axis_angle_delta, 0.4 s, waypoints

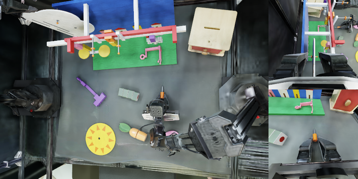R 10 -134 15, 85 -3 -53, 2 -100 9, 15. L 274 205 409, 0 -56 -83, -100 -4 3, 24. Camera 1 -209 875, 5 23 -97, 1 -97 -23

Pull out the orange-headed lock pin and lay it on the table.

right rotation: -0.43 -0.56 -0.71 0.1; gripper: 3.2
left position: 0.0 0.0 0.0
